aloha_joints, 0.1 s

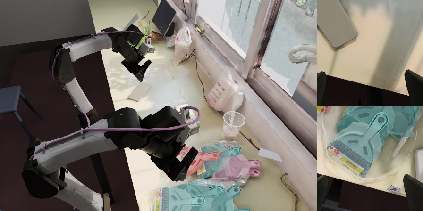R joints -5 69 87 -71 -8 -24, 260 -242 278, 59 10 -80, 33 -93 13, 87. L joints 24 79 77 -60 3 6, 278 348 200, 46 15 -87, 30 -95 -1, 87. Camera 107 -616 903, 20 70 -68, 96 -29 -1
[0.415, 1.375, 1.351, -1.042, 0.047, 0.097, 1.00, -0.086, 1.213, 1.515, -1.247, -0.148, -0.425, 1.00]

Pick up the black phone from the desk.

[0.485, 1.359, 1.223, -0.897, 0.024, 0.052, 1.00, -0.049, 1.118, 1.415, -1.164, -0.197, -0.540, 1.00]
